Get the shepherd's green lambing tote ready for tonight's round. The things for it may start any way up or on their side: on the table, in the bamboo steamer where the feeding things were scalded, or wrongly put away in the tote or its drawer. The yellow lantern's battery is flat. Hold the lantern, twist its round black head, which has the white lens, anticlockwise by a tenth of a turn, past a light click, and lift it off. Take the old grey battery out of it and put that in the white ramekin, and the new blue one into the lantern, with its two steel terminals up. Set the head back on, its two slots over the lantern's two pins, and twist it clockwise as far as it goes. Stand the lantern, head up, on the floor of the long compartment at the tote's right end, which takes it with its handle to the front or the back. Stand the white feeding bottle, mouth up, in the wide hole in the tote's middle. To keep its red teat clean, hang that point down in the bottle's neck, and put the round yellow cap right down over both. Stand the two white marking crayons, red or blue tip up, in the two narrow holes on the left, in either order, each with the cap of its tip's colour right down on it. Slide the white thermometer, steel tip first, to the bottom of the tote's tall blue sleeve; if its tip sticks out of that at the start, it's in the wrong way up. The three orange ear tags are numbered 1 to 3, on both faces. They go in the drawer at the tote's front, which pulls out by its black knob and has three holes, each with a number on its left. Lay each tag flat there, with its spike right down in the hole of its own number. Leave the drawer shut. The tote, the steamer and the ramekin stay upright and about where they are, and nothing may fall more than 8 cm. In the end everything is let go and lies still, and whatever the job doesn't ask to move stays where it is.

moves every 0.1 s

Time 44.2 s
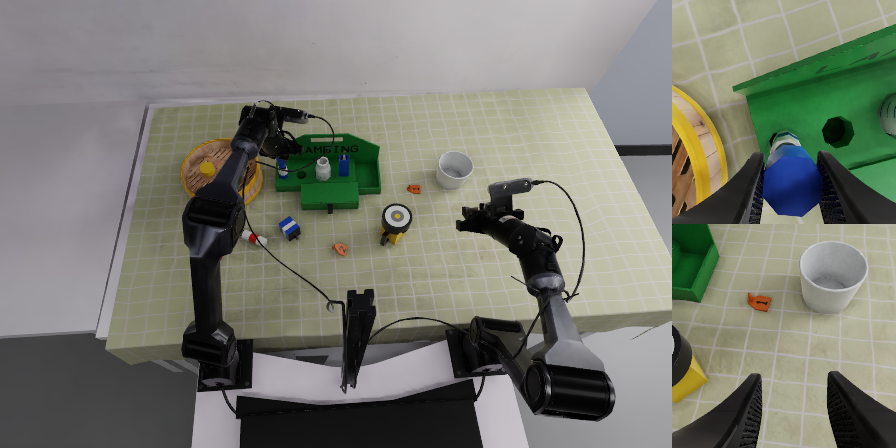C561 R576704372484567572598500522034 L462720424508595532597500475027

L499507500
L500507502
L501507502
L501508502
L501508502
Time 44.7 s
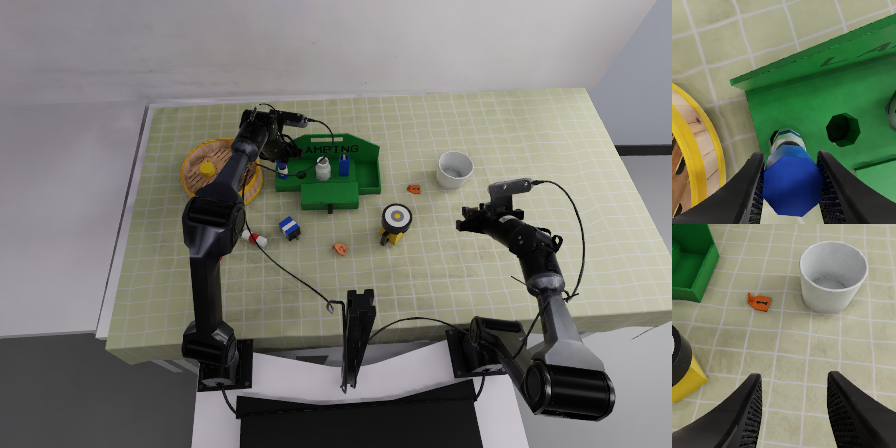C561 R576704372484567572598500522034 L462723423508595531597500476027

L501507503
L501508503
L501509502
L501510502
L501511502
